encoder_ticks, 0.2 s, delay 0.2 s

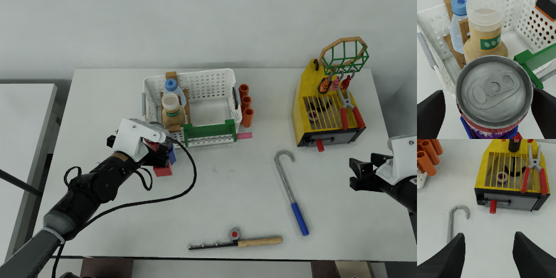R joints -21 53 -43 34 50 -47, 257 -291 233, 69 18 -70, 22 -97 -3, 41. L joints -20 72 -38 -33 8 33, 336 169 184, 75 -30 -59, -37 -93 -1, 76. Camera 3 14 854, 44 3 -90, 2 -100 -3
1813,2651,1558,2438,2617,1509,41,1825,2867,1612,1668,2135,2420,76

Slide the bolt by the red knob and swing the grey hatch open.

1962,2804,1500,2238,2550,1752,35,1840,2736,1630,1824,2239,2267,76
